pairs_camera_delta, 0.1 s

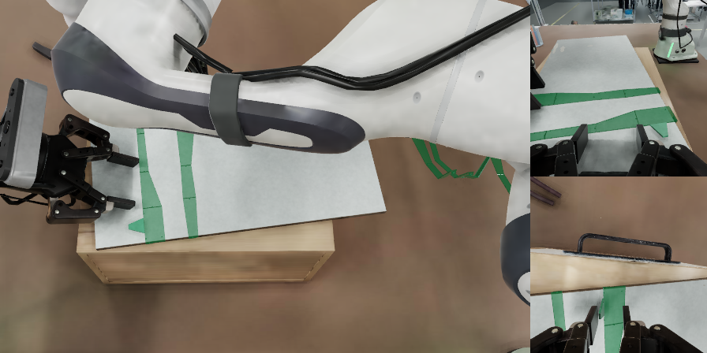R -124 -97 759, 17 33 93, 97 -22 -10, 31. L -182 9 725, 81 22 54, 1 93 -38, 57. Camera 917, 10 -38 -92

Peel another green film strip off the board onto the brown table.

R: position x=-7 y=+1 z=+4 rotation rx=+0.1 ry=+0.0 rz=+0.2 grip=-1 | L: position x=-7 y=+9 z=+8 rotation rx=-0.3 ry=-1.5 rz=+1.2 grip=-1
